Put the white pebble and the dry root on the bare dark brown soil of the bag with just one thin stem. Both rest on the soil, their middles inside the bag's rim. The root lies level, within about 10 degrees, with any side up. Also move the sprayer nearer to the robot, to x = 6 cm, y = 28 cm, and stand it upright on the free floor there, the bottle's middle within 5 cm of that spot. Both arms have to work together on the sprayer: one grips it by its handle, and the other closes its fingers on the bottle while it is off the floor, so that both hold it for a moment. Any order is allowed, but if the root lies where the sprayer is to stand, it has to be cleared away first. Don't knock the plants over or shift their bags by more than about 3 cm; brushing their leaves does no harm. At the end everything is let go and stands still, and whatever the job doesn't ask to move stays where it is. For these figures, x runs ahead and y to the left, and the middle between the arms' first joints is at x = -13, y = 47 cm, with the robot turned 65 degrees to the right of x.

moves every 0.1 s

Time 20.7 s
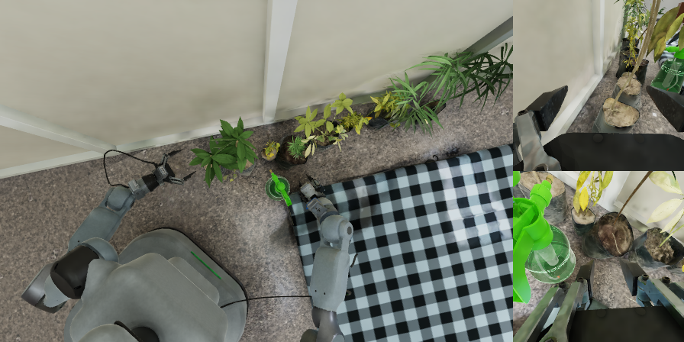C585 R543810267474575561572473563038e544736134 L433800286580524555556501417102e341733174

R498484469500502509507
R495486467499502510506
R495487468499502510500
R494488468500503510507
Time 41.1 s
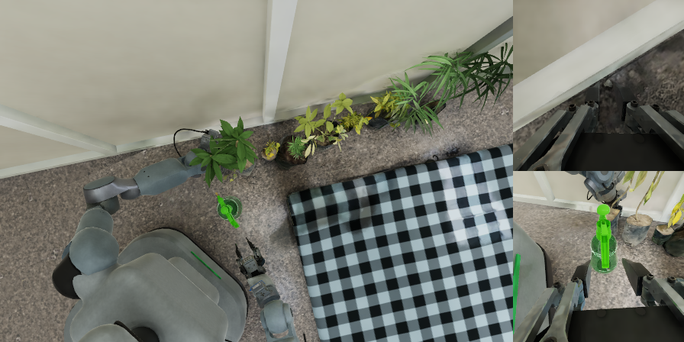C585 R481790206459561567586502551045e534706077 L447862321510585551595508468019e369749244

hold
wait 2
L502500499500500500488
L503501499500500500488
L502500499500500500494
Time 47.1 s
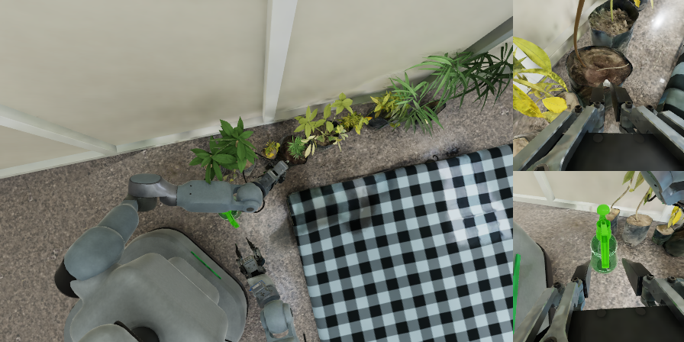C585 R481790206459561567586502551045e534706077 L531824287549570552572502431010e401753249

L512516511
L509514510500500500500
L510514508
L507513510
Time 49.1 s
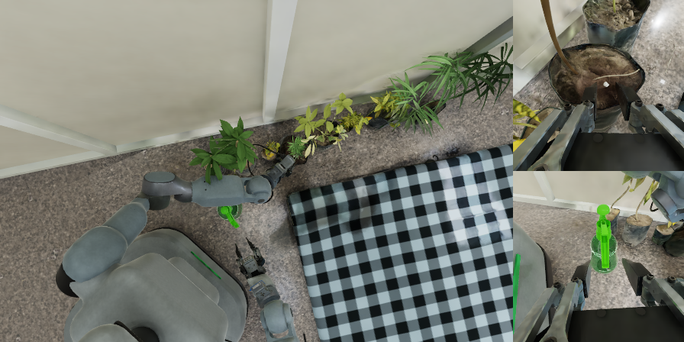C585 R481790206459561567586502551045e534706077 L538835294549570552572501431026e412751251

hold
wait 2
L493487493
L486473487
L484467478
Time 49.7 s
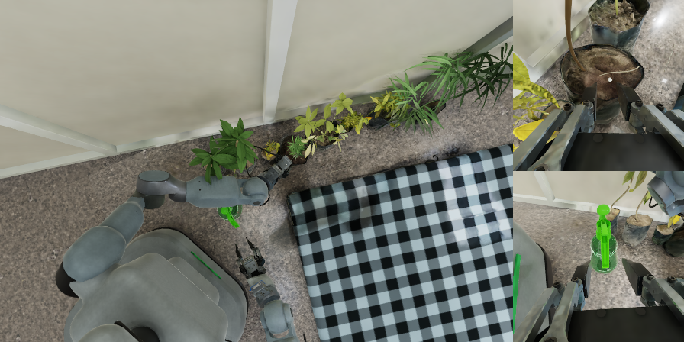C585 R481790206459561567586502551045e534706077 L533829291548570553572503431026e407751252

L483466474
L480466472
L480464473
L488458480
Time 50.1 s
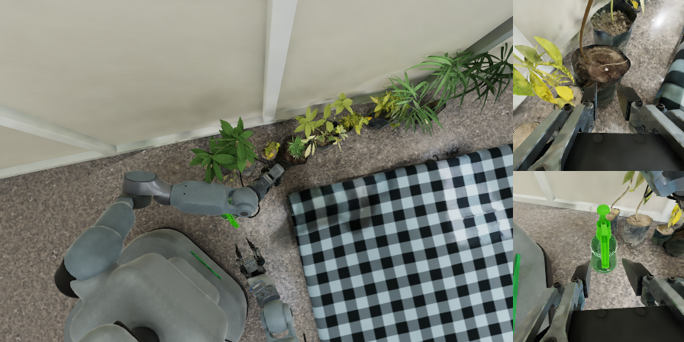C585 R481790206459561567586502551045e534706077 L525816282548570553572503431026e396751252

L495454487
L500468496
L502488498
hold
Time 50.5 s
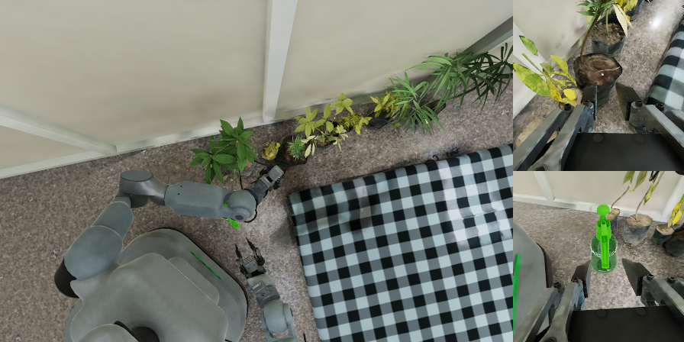C585 R481790206459561567586502551045e534706077 L524806280549570552572501430026e394751252

hold
hold
hold
hold
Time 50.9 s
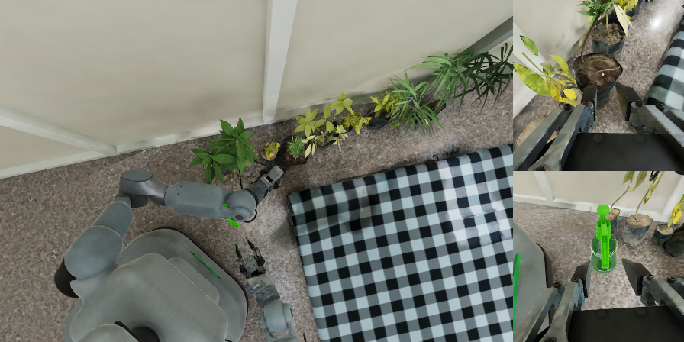C585 R481790206459561567586502551045e534706077 L524806280549570552572501430026e394751252

hold
hold
hold
hold
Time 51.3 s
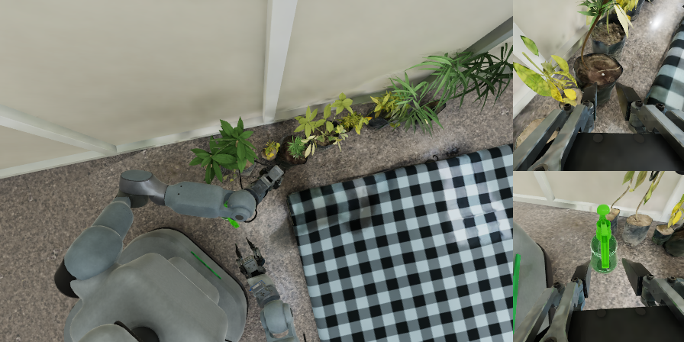C585 R481790206459561567586502551045e534706077 L524806280549570552572501431026e394751252

hold
hold
hold
hold
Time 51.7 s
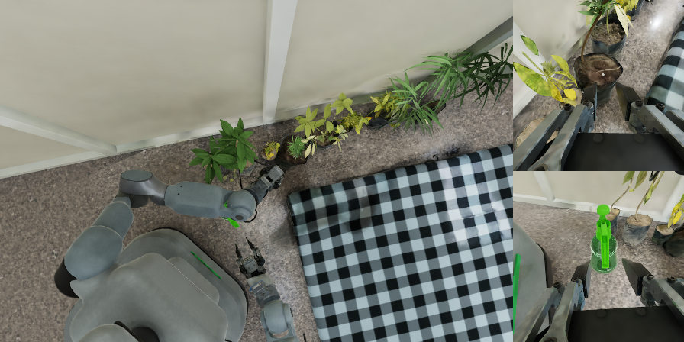C585 R481790206459561567586502551045e534706077 L524806280549570552572501431026e394751252

done
